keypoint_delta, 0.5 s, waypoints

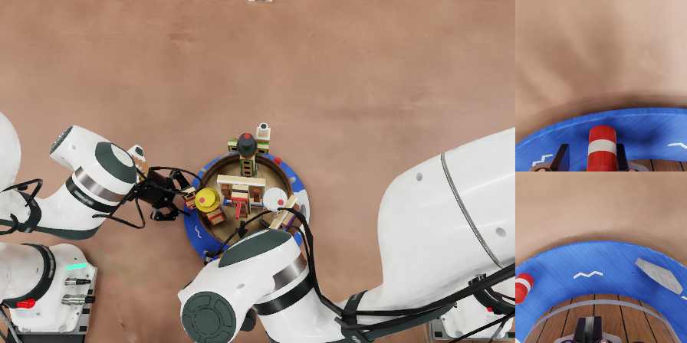R -48 734 41, 3 96 26, -99 -1 16, 9. L -192 808 176, 52 83 -18, 33 -1 94, 40. Camera 849, 0 95 32, 100 0 0

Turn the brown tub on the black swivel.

R489502500492502496510502493 L502500501502500504499500495
